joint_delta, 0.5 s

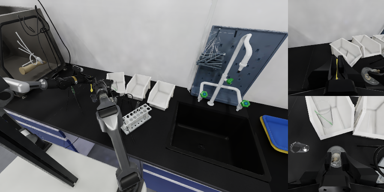R joints 43 128 -112 -19 53 40, 442 35 105, 52 11 -85, 21 -98 0, 22. L joints -11 94 -58 3 -8 -3, 474 200 211, 91 -18 -37, -20 -98 -1, 3. Camera -136 -410 746, 70 23 -68, 32 -95 0

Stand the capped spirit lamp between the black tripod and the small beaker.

R501516540483447527496 L500549526476449517497
